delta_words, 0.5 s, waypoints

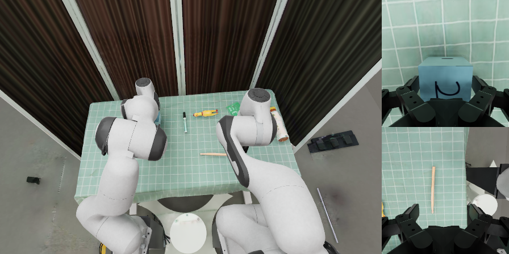R 201 885 419, -1 100 -2, 1 -2 -100, 85. L -232 1136 690, 0 100 0, 4 0 100, 85. Camera 1178, -1 87 49, 100 1 0

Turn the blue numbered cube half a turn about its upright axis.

L left 1 up 52 near 6 tipaway 0 open 1
